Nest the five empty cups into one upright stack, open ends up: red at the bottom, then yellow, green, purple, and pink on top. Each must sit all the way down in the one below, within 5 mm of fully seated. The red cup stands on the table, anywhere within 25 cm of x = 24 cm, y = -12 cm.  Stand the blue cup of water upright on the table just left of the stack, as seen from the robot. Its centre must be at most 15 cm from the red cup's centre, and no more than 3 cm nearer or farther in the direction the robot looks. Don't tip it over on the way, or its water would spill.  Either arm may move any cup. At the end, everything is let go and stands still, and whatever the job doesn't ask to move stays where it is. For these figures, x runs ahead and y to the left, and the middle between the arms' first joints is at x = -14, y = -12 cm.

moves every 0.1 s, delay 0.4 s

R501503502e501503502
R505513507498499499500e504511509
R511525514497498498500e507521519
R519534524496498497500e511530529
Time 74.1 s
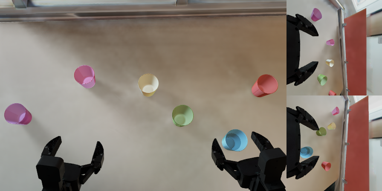C574 R564691278485559580598501518106e587619150 L455689277512557582599499486105e440620146

R527540532494498497500e514535539
R536539542494499496500e516537548
R546534550495501496500e517535555
R552527556495503497500e517531561
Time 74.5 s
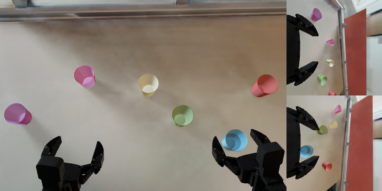C574 R567698282485562577598500519106e589624155 L455689277512557582599499486105e440620146

R557519559494505497500e518525565
R558508559495506499500e517518565
R555498557496506500500e516511561
R550492550497507501500e514505555
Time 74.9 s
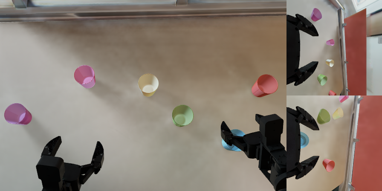C574 R581714297488570571598497520106e594638174 L455689277512557582599499486105e440620146

R541488542498506502500e512500546
R531489530499505502500e509498534
R519491519500503501500e505498520
R507496508e502499509
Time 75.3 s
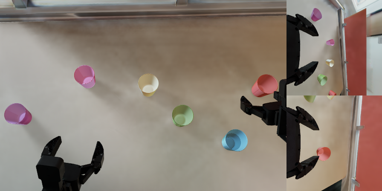C574 R602719319494576565599498512106e600644198 L455689277512557582599499486105e440620146

R503499502
hold
hold
hold
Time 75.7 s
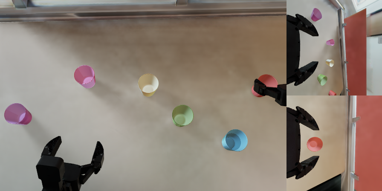C574 R612715330496576564600500507106e602644210 L455689277512557582599499486105e440620146

hold
R501509500500500500492
R502518500500500500492
R500523499499500500493
R499523500
R498515501500500501460
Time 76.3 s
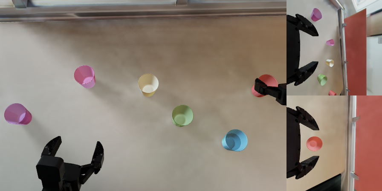C574 R612716330496576565600500507105e602644211 L455689277512557582599499486105e440620146

R498509499500500501460
R498503500500500500460
R498501500500500500460
R496494499500500500460
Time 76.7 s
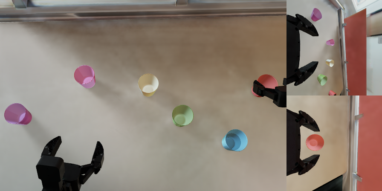C574 R613723330496576564600500506095e601645212 L455689277512557582599499486105e440620146

R495487499500500500460
R484476496
R474469493
R463467491
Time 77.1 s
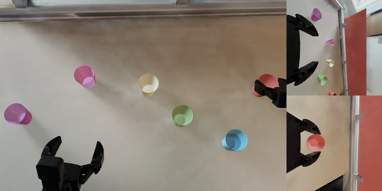C574 R613724330496576564600500506075e601645212 L455689277512557582599499486105e440620146

R461468490
R460469490
R461469491
R471477494
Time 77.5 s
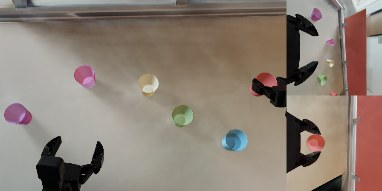C574 R606714328496577564600500506075e600645209 L455689277512557582599499486105e440620146

R480484496
R490494497
R495498499e502499500
R498501499e504499500
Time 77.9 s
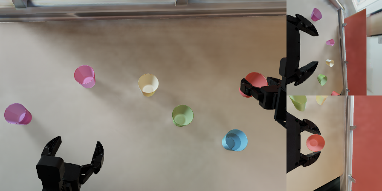C574 R592702324496577564600500506075e594648205 L455689277512557582599499486105e440620146

hold
hold
hold
hold
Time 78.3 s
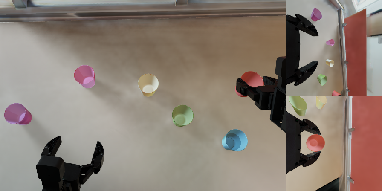C574 R588699323496576565600500506075e593648204 L455689277512557582599499486105e440620146

R492500498500498500490
R485500496500496500490
R475499493500493500490
R468499491500491500490
R464500490500490500490
R464500490500490500490
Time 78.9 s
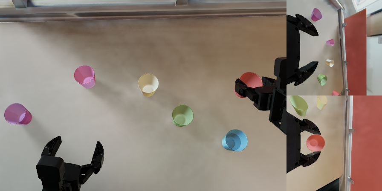C574 R586700322495576564600500508075e593648203 L455689277512557582599499486105e440620146

R464500490500490500490e510496498
R464499490500490500490e510496500
R466500490500490500490
R464500490500490500490
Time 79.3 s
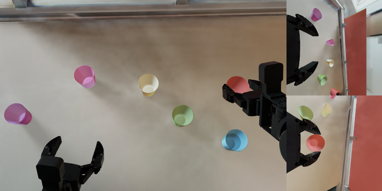C574 R574700318487576563598500520075e595647201 L455689277512557582599499486105e440620146

R464500490500490500490
R464499491500490500490
R465498492500490500490
R464498491500490500490
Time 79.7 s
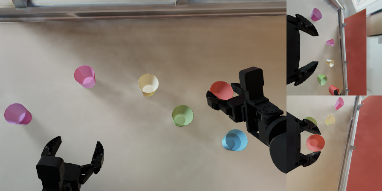C574 R560700314479576561594500533075e597646201 L455689277512557582599499486105e440620146

R464498491500490500490
R464499491500490500490
R465498492501490500490
R465498491500490500490
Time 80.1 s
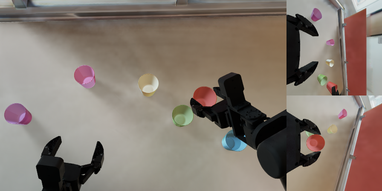C574 R546700310471577557589500545075e598646203 L455689277512557582599499486105e440620146

R464498491500490500490
R464498492501491500490
R464501491500491501490
R464502490500490501490
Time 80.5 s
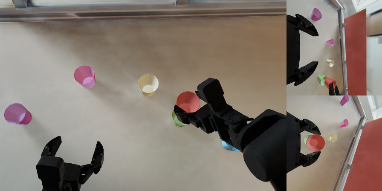C574 R532700305463577553582500557075e598646206 L455689277512557582599499486105e440620146

R467507492500490500490
R469514492500490500490
R475523494500490500490
R480528494500490500490
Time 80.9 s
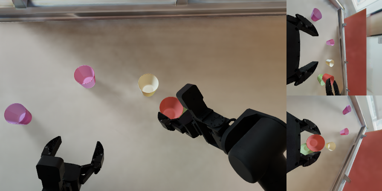C574 R518700301457577547574500567075e596647211 L455689277512557582599499486105e440620146

R487533495500491499490
R489534496500491499490
R493532497500493499490
R496529499500495499490
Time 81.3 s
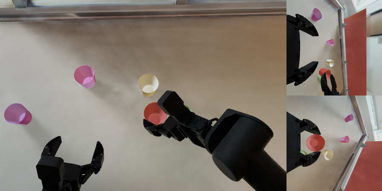C574 R506707298450576541564500577075e595647216 L455689277512557582599499486105e440620146

R498521499
R498512500
R498505501500500500524
R499503500500500500524
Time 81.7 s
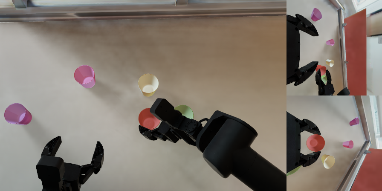C574 R502720296446576536555500584075e595647220 L455689277512557582599499486105e440620146

R500501499499500500521
R499498500500500501510
R499486502
R500475504
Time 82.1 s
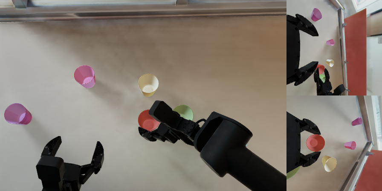C574 R502724296446577535554499584082e594647221 L455689277512557582599499486105e440620146

R501469511
R501469516
R501481513
R500492506
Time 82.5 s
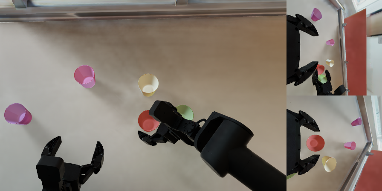C574 R502722296446577534553500585098e595647221 L455689277512557582599499486105e440620146

hold
hold
R499501506e498499507
R498505523499503500500e494498520
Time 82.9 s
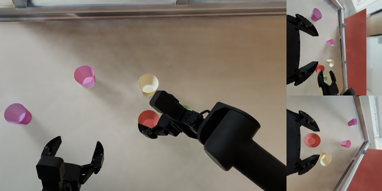C574 R502713300445576535554500584098e595646224 L455689277512557582599499486105e440620146

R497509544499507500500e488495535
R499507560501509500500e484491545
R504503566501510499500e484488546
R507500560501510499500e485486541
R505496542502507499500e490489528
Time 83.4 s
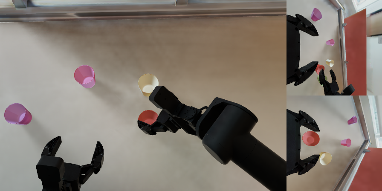C574 R501715305446577535556501583098e594645229 L455689277512557582599499486105e440620146

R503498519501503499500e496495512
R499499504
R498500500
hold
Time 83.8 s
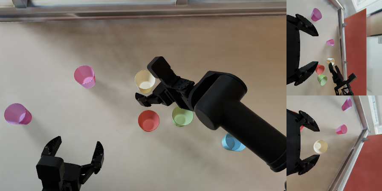C574 R502716328452576543567501574098e588642244 L455689277512557582599499486105e440620146

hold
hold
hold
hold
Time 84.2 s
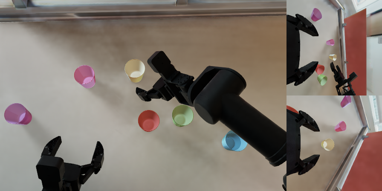C574 R502716331453577544568500573098e587640246 L455689277512557582599499486105e440620146

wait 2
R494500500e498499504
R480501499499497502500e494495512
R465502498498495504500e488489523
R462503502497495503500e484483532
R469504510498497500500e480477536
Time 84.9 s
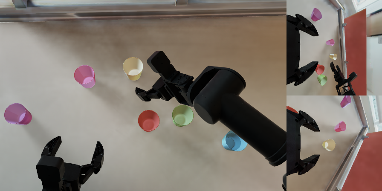C574 R502716330453577544568500573098e586640247 L455689277512557582599499486105e440620146

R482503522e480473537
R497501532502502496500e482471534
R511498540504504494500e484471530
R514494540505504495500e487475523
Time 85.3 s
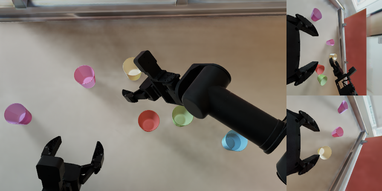C574 R488717329447576538564507576098e581635256 L455689277512557582599499486105e440620146

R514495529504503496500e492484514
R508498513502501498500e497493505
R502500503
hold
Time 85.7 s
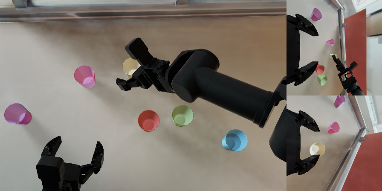C574 R485717341450576541567504574098e574625268 L455689277512557582599499486105e440620146

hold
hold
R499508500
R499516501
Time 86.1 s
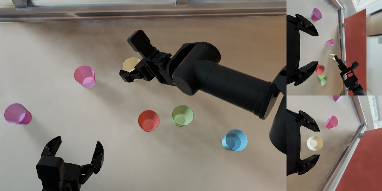C574 R488716347453576544569500572098e572622271 L455689277512557582599499486105e440620146

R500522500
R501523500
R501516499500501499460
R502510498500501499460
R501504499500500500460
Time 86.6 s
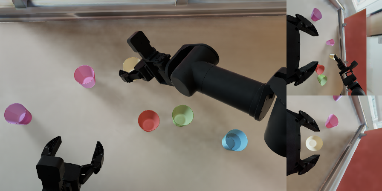C574 R487719348453576544569500573098e569623270 L455689277512557582599499486105e440620146

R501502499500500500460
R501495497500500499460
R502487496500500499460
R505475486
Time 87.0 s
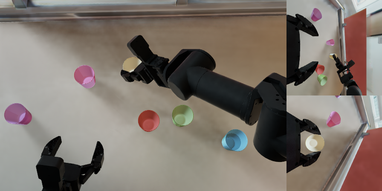C574 R487724348453576545569500572075e565625269 L455689277512557582599499486105e440620146

R508467476
R508466466
R507466463
R507468462
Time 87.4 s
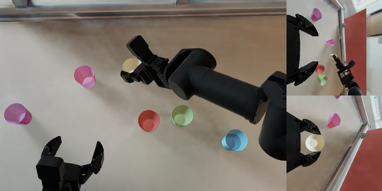C574 R488721346454577545569499572075e570624269 L455689277512557582599499486105e440620146

R508469462
R506477471
R504485481
R502493492
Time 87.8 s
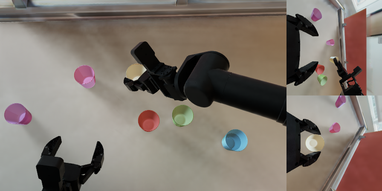C574 R492708333454577545570499572075e587621268 L455689277512557582599499486105e440620146

R502498497
R502500500
hold
hold
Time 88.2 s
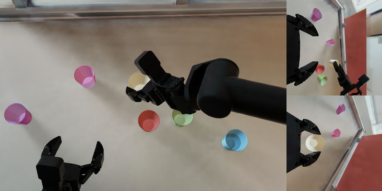C574 R494700323454576545569500572075e596619266 L455689277512557582599499486105e440620146

hold
hold
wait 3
R502500493500498500490
R503500486
